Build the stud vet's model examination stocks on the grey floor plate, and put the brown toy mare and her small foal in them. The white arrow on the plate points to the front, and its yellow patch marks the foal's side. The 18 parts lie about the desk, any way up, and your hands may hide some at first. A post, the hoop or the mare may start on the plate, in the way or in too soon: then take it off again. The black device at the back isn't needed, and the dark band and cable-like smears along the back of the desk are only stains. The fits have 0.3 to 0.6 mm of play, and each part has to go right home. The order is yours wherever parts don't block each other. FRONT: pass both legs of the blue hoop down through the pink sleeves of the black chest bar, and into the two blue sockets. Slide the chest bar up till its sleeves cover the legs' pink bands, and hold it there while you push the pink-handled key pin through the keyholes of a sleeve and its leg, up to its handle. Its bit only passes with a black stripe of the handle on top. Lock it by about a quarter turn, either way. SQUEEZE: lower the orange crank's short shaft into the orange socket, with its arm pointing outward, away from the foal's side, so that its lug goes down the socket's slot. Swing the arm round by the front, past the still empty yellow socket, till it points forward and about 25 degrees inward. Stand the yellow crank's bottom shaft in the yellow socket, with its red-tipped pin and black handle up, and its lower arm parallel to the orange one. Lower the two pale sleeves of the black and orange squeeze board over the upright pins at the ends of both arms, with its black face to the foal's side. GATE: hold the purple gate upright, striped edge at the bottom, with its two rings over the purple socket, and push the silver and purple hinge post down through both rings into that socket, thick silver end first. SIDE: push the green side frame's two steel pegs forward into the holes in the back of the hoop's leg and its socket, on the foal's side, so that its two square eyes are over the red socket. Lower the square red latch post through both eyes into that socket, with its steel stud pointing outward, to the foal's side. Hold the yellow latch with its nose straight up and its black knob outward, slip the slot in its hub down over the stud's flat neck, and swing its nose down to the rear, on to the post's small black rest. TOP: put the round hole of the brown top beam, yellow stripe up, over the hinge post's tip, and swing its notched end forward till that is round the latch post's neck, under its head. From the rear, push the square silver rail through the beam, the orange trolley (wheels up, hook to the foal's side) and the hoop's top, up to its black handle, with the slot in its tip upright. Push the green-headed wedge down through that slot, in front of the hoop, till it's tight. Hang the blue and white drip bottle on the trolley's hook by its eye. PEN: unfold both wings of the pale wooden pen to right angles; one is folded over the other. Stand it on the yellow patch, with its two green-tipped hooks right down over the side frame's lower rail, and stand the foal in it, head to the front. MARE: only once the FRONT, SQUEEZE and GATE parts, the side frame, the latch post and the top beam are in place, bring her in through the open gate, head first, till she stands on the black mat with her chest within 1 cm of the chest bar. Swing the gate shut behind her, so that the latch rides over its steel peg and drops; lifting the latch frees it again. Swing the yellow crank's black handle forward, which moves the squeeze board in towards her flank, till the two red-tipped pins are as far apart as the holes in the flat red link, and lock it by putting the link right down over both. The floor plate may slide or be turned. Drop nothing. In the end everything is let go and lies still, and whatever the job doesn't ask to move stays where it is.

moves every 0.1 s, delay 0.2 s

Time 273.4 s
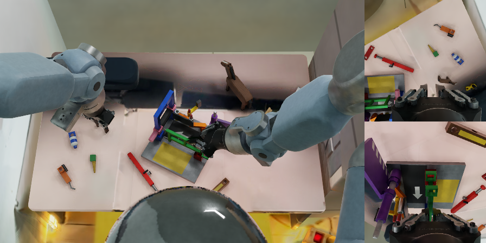C564 R504784373443576530453500412008e577641339 L450761375503599513411497545018e415619314

L490507507498492495500e504501502
L492505509498491494500
L487507509499490493500
L491505504499494496500
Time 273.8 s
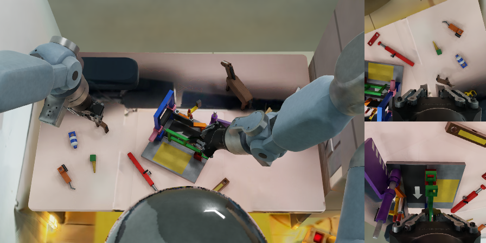C564 R504784373443576530453500412008e578641339 L446764378514598512405510530018e411622314

L494504502499495497500e506499503
L496504503499495496500e508498504
L491504505499495497500
L492504505499495497500
